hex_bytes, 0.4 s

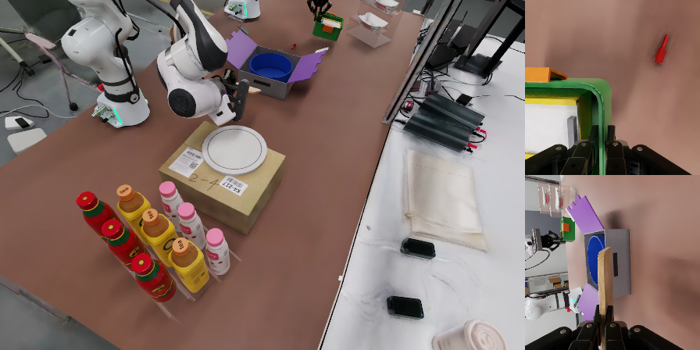R -60 610 820, 32 47 82, -18 88 -44, 7. L 334 709 1584, 1 100 1, -97 1 22, 9. Camera 841, 5 80 59, 100 -6 0

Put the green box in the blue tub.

800800800800800800FF09BD8EB6E980B81981DFED
